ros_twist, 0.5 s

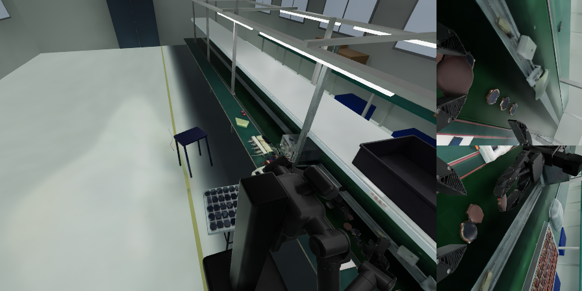R 482 -131 133, 51 73 -45, 79 -60 -8, 70. L 534 32 98, 29 -86 -42, -85 -43 30, 56. Camera -527 -484 1350, 20 75 -63, 97 -25 0

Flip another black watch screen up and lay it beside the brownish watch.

right_twist: {linear: {x: -0.073, y: 0.083, z: 0.090}, angular: {x: 0.92, y: -0.40, z: 0.37}}
right_gripper: {position: 0.071}
left_twist: {linear: {x: -0.051, y: -0.021, z: 0.050}, angular: {x: -0.71, y: 0.69, z: 0.37}}
left_gripper: {position: 0.015}
